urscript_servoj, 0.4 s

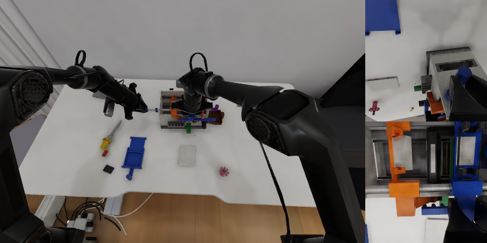R joints 36 140 -109 -8 54 36, 426 -22 113, 17 0 -99, 4 -100 0, 20. L joints -5 128 -81 -41 39 -67, 443 167 118, 16 -46 -88, 99 3 16, 13. Camera 22 -2 684, 54 2 -84, 3 -100 0
servoj([0.6366, 2.4457, -1.9087, -0.1459, 0.9389, 0.6250]) # right
rq_move(204) # right
servoj([-0.0861, 2.2386, -1.4203, -0.7227, 0.6882, -1.1698]) # left
rq_move(221) # left

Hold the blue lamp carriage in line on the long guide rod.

servoj([0.6367, 2.4460, -1.9087, -0.1459, 0.9371, 0.6250]) # right
rq_move(255) # right
servoj([-0.1077, 2.2551, -1.4483, -0.7193, 0.6961, -1.1943]) # left
rq_move(255) # left
